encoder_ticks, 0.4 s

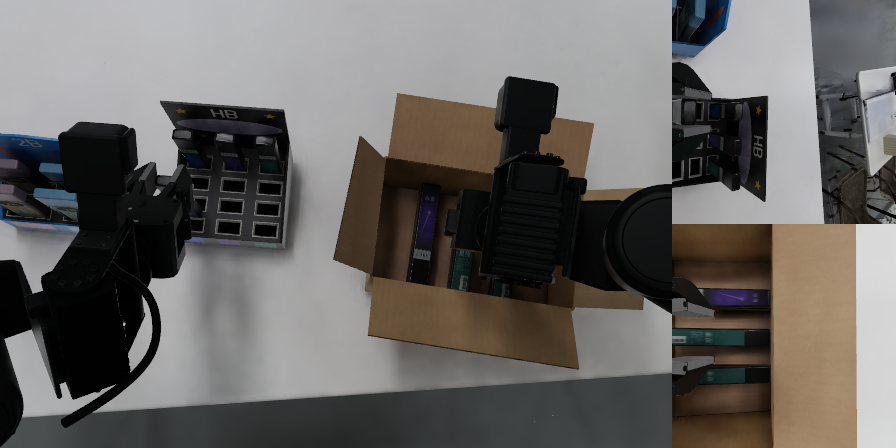R joints -69 -37 86 -87 -142 25 -69, 487 -130 115, 19 -3 -98, -17 -99 0, 35. L joints -54 57 -71 -114 99 22 55, 521 193 180, 71 -6 -70, -8 -100 0, 23. Camera 326 28 803, 24 -1 -97, 0 -100 0
1263,1625,3028,1055,437,2328,1261,35,1438,2702,1238,755,3170,2298,2673,23

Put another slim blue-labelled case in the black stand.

1272,1633,3034,1069,449,2324,1271,34,1425,2684,1238,785,3169,2309,2663,10
